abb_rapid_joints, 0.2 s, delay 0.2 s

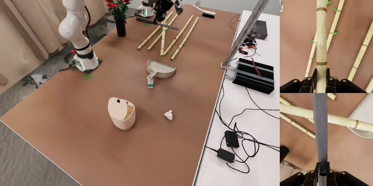R joints 23 22 13 -84 6 78 0, 416 -187 304, -47 -12 -88, 55 -82 -18, 17. L joints -38 1 -22 -127 39 131 -12, 376 98 238, 48 11 -87, -82 -28 -49, 21. Camera 817 -1084 770, -32 52 -79, 87 49 -3
T_ROB_R: MoveAbsJ [23.3,22.2,12.7,-83.7,6.4,77.6,-0.4], vmax, fine, tool0;
T_ROB_R: g_MoveTo 17.0;
T_ROB_L: MoveAbsJ [-38.1,1.2,-21.6,-127.5,39.2,130.9,-12.1], vmax, fine, tool0;
T_ROB_L: g_MoveTo 20.5;

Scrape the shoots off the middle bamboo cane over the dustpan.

T_ROB_R: MoveAbsJ [27.6,26.6,14.6,-77.6,8.3,77.8,6.7], vmax, fine, tool0;
T_ROB_R: g_MoveTo 0.4;
T_ROB_L: MoveAbsJ [-40.6,1.0,-24.2,-131.0,56.9,127.6,-28.5], vmax, fine, tool0;
T_ROB_L: g_MoveTo 0.3;
